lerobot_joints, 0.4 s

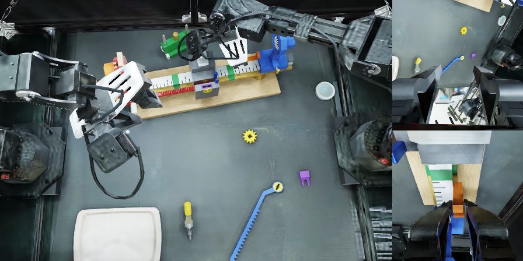R joints -32 25 -11 -9 85 -38, 253 -114 117, 4 -23 -97, 99 16 0, 14. L joints -1 -16 1 4 73 65, 16 94 351, 5 -51 -86, 38 -78 49, 43. Camera -171 13 885, 27 -1 -96, -3 -100 0
{"right_j1.pos": -31.7, "right_j2.pos": 25.0, "right_j3.pos": -11.1, "right_j4.pos": -8.7, "right_j5.pos": 84.8, "right_j6.pos": -38.1, "right_grip.pos": 22, "left_j1.pos": -0.8, "left_j2.pos": -15.9, "left_j3.pos": 1.4, "left_j4.pos": 4.2, "left_j5.pos": 72.6, "left_j6.pos": 64.8, "left_grip.pos": 67}

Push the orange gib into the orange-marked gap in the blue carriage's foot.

{"right_j1.pos": -33.4, "right_j2.pos": 23.0, "right_j3.pos": -7.8, "right_j4.pos": -9.0, "right_j5.pos": 83.7, "right_j6.pos": -39.3, "right_grip.pos": 0, "left_j1.pos": -0.8, "left_j2.pos": -15.9, "left_j3.pos": 1.4, "left_j4.pos": 4.2, "left_j5.pos": 72.6, "left_j6.pos": 64.8, "left_grip.pos": 68}
